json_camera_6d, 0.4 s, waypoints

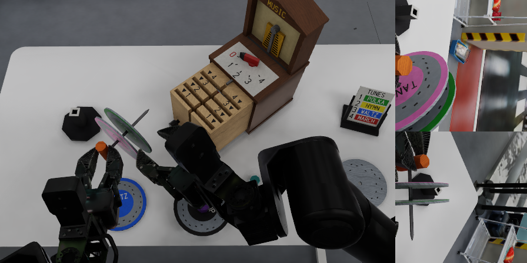R -82 22 644, -61 -34 72, 69 -68 26, 42. L -186 40 705, -6 -67 74, 99 -11 -2, 20. Camera 858, -1 -44 -90
{"right": {"position": [-0.082, 0.022, 0.644], "rotation": [-0.397, -0.653, -0.646, 0.688, -0.677, 0.262], "gripper": 0.042}, "left": {"position": [-0.186, 0.040, 0.705], "rotation": [-0.091, -0.736, -0.671, 0.994, -0.107, -0.018], "gripper": 0.020}}

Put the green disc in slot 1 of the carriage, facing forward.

{"right": {"position": [-0.082, 0.021, 0.647], "rotation": [-0.400, -0.657, -0.639, 0.688, -0.676, 0.264], "gripper": 0.042}, "left": {"position": [-0.185, 0.040, 0.706], "rotation": [-0.092, -0.735, -0.671, 0.994, -0.109, -0.017], "gripper": 0.000}}
